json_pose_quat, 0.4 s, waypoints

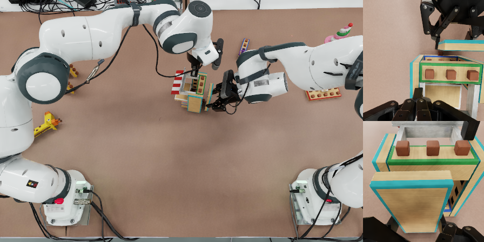R 380 -94 70, 14 70 -70, 98 -20 0, 64. L 463 -26 171, 1 -1 -100, -98 18 -1, 1. Camera -89 23 1038, 35 1 -94, 0 -100 -1
{"right": {"position": [0.380, -0.094, 0.070], "rotation": [0.246, -0.712, -0.584, -0.302], "gripper": 0.064}, "left": {"position": [0.463, -0.026, 0.171], "rotation": [0.002, -0.639, 0.769, -0.007], "gripper": 0.001}}

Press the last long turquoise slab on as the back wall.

{"right": {"position": [0.380, -0.093, 0.069], "rotation": [0.246, -0.712, -0.584, -0.301], "gripper": 0.023}, "left": {"position": [0.458, -0.023, 0.141], "rotation": [-0.001, -0.638, 0.770, -0.002], "gripper": 0.000}}
